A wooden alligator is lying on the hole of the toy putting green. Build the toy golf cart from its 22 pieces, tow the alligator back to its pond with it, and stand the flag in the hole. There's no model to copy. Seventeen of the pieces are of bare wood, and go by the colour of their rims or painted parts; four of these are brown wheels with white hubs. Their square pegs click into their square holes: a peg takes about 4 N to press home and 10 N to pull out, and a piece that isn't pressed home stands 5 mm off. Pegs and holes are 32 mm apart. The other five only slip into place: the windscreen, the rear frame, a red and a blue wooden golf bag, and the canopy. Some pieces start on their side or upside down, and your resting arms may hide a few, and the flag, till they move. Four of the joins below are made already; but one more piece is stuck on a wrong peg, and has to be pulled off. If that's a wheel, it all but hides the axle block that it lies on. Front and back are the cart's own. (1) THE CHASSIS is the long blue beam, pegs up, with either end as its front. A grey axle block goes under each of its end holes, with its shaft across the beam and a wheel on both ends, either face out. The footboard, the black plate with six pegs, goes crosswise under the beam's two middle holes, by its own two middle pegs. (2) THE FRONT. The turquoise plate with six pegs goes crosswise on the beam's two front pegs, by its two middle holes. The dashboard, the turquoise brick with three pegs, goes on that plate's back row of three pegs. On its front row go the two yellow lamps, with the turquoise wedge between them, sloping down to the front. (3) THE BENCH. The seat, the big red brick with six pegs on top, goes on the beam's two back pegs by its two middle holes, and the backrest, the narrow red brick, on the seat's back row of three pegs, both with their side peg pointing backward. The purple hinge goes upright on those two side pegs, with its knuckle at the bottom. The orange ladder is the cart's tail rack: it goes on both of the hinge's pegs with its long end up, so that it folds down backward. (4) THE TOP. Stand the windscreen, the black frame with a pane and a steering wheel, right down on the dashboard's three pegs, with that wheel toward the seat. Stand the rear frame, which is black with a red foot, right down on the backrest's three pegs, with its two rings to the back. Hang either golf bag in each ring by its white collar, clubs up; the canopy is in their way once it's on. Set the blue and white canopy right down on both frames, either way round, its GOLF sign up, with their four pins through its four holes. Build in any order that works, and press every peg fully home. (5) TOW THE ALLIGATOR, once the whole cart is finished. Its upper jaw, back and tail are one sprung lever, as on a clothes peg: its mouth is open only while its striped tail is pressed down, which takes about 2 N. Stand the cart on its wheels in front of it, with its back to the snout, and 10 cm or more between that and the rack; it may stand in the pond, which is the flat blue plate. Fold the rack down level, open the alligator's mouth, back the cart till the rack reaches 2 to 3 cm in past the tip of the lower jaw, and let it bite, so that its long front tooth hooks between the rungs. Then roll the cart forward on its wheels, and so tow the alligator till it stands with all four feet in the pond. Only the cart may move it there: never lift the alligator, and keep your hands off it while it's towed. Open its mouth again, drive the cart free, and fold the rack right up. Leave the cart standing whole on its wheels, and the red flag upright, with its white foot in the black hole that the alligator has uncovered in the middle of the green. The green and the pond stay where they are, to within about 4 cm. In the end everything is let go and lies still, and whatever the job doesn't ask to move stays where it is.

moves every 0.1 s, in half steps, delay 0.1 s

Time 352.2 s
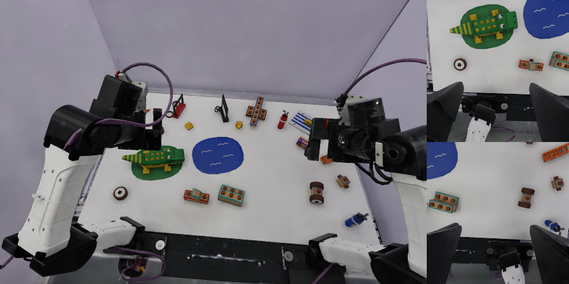C556 R577631336503578562600501494090 L451631343504578563600500494091

R498504502
R500504502
R500502502
R498502504
R498500504
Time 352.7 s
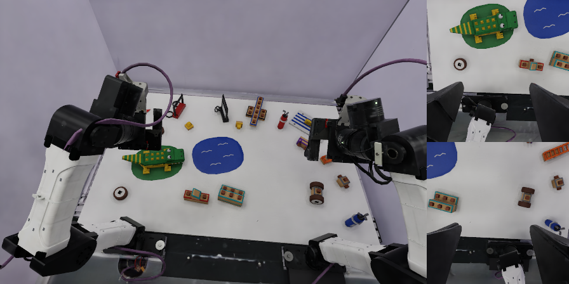C556 R577632336503579562600501494090 L451631343504578563600500494091

hold
hold
hold
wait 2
L514520499495514508460
L526542497491528513460
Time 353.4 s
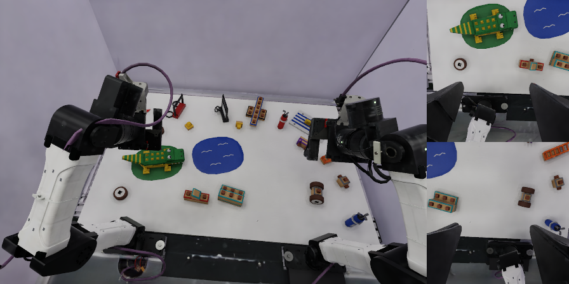C556 R577632336503579561600501494090 L451631343504578563600500494080

L537562494486542519472
L541564494486548521500
L545558497490550517500
L547556497490552515500
L549560497490554515500
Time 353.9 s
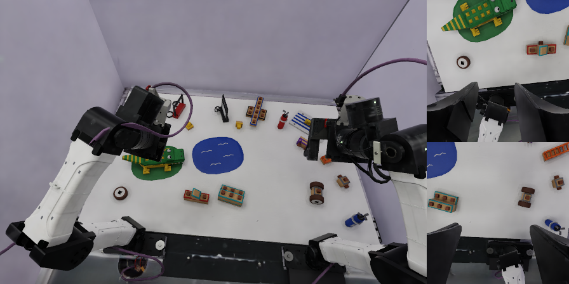C556 R577632336503579561600501494090 L457645341506586551594512468051

L549560495488554515500
L551560495488554515500
L551562497486554515500
L551566497486554517500
L551566495484554516500
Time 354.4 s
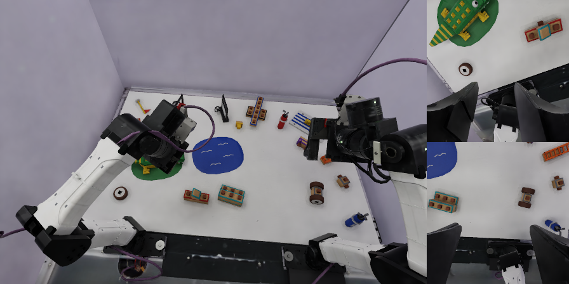C556 R577632337503579562600501494090 L465657340509592539578519440051

L551566493484554516500
L549566493484554516500
L547568493484552516500
L547568491484552516500
L547570491482552514500
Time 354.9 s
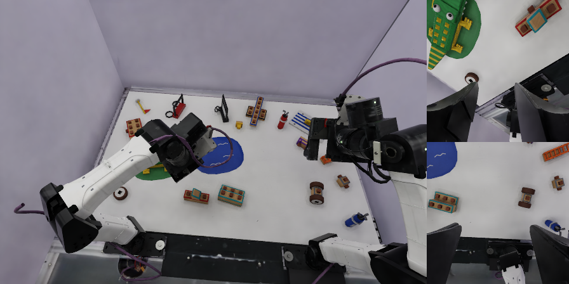C556 R577632337503579562600501494090 L472670339505596527553520418051

L547570489482554514500
L545570489482554516500
L546570487482554516500
L546570485480554516500
L542570484480552518500
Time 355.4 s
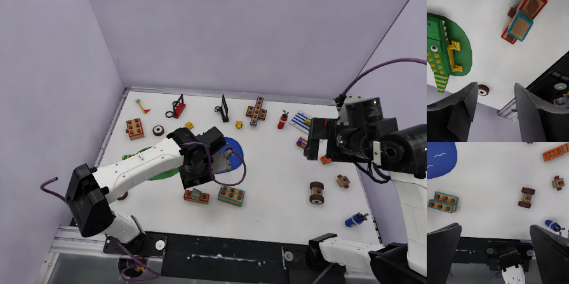C556 R577632337503579562600501494090 L481683338499599516523516404051

L538566484480550516500
L534558483480546514500
L526548485483538512500
L516532486487528507500
L514524485487522505500
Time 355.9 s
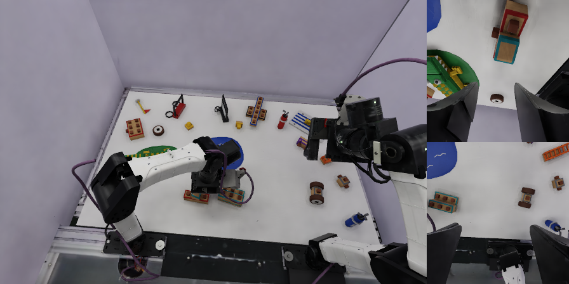C556 R577632337503579562600501494090 L487694337492599509497509400051

L514520485489520505500
L512524485487520507500
L512524485487518507500
L512518485489518505500
L511514487490516503500
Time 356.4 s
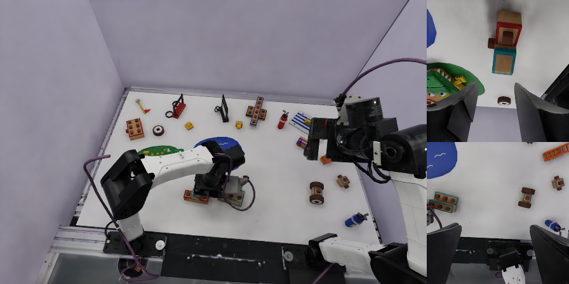C556 R577632337503579562600501494090 L489698337488599507488505401051

L514514485490516503500
L511510487490512503500
L509506487492510503500
L507500489492506499500
L507494489494506499500
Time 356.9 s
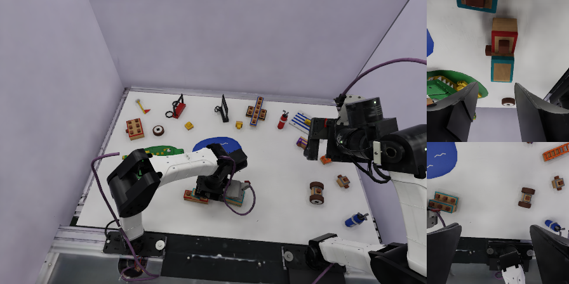C556 R577632337503579562600501494090 L490701336486599505482503402051

L507494491494504497500
L505494490494504497500
L505494490494502499500
L503496492
L501496494
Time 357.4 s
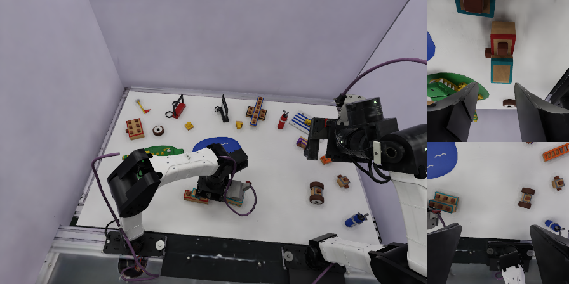C556 R577632337503579562600501494090 L491700336489599504481502402051

L495500493
L490502495
L492502497
L494502497
L496502500
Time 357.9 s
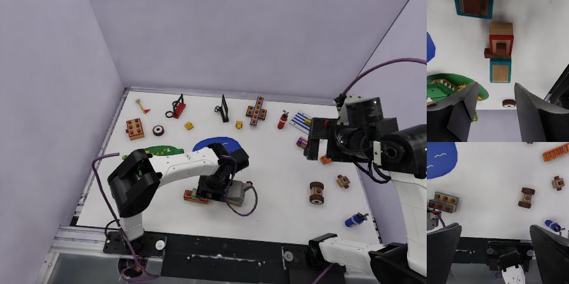C556 R577632337503579562600501494090 L491700336488599503481501402051

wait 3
L492516499
L486528497
L483538494
L486532497500502500500
L495526506
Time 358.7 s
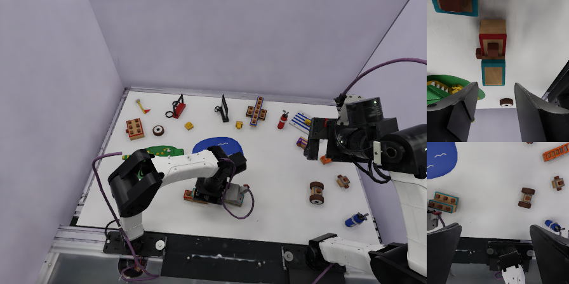C556 R577632337503579562600501494090 L487704334484599501480498402051

L501522508505502494500
L499526508503500494500
L497526506
L499524508
L499526508
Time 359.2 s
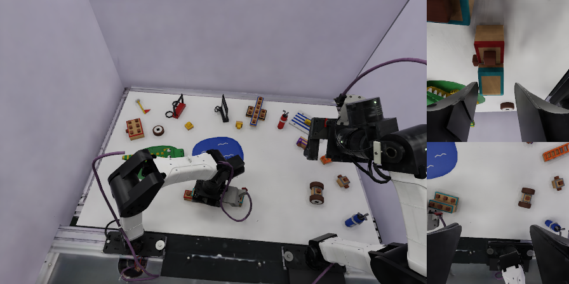C556 R577632337503579562600501494090 L487707334485599501479498402051

L499522508
L497518506
L497512506
L497510506
L497508506
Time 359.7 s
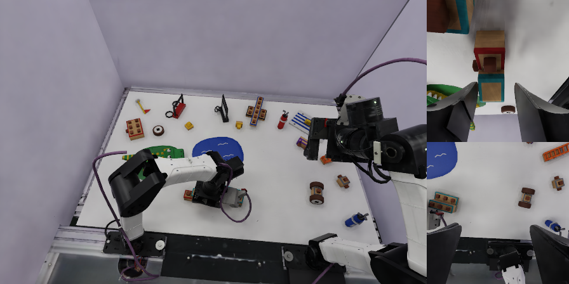C556 R577632337503579562600501494090 L488709334486599502478499402051

L497508506
L497508506
L498504504
hold
hold
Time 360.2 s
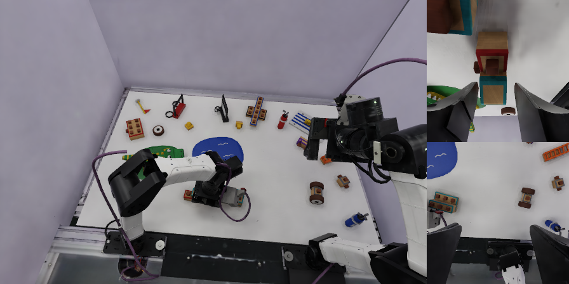C556 R577632337503579562600501494090 L487710334486599502479499402051

hold
hold
R481516510491504513494 L500498500500500500460
R460530520479506526494 L500498500500500500460
R441544526470510535500 L500498500500500500460
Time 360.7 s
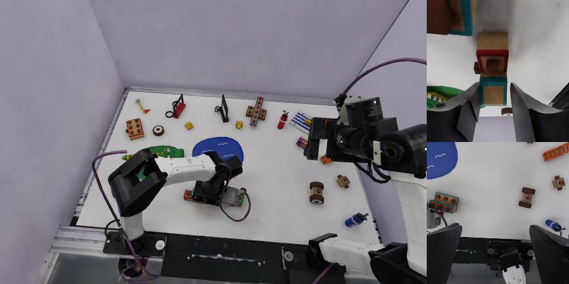C556 R575633338501580560600504493085 L487710334487599502479499402031

R429550529463510542500 L500498500500500500470
R429546521463514544500 L502470500500500498470
R434538515465516545500 L504440502501498494470
R449524507474512537500 L508434505501498492490
R449522505472514537500 L516420516502496476490
